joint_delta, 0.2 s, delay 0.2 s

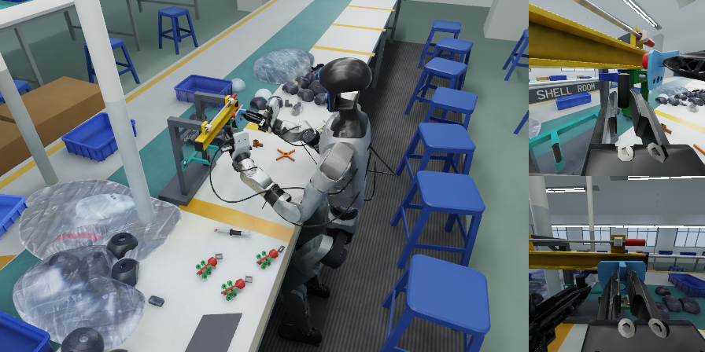R joints -26 -13 29 -43 14 37 -46, 338 -73 278, 96 -1 27, -2 -100 2, 8. L joints -31 17 -15 -2 -27 1 -22, 375 -6 233, 64 -69 33, -73 -68 -1, 14. Camera -34 966 893, 22 -75 -63, -96 -28 0

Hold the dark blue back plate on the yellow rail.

R498501485492502501499492 L500500500500500500500486
